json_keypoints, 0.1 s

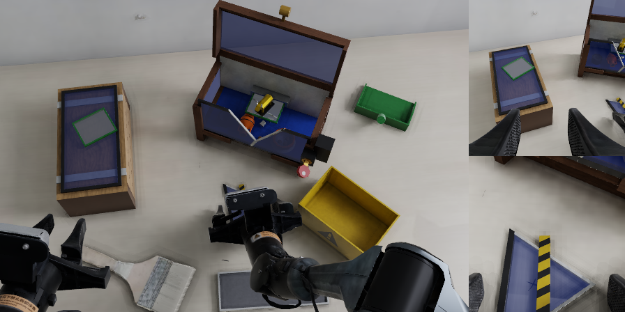R 354 -37 20, 76 7 -64, 7 -100 -3, 95. L 258 227 282, 86 -24 -46, -28 -96 -2, 38. Camera 4 33 950, 44 -6 -89, -13 -99 0
{"right": {"points": [262.6, -45.5, 96.7, 350.2, 20.4, 21.1, 358.2, -94.8, 18.2]}, "left": {"points": [155.4, 255.6, 337.3, 250.2, 199.6, 281.4, 266.2, 255.1, 282.8]}}

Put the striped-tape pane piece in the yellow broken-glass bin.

{"right": {"points": [266.6, -47.0, 91.9, 354.8, 19.0, 17.2, 362.3, -95.6, 13.3]}, "left": {"points": [155.7, 255.7, 337.5, 250.3, 199.4, 281.6, 266.4, 255.1, 282.9]}}
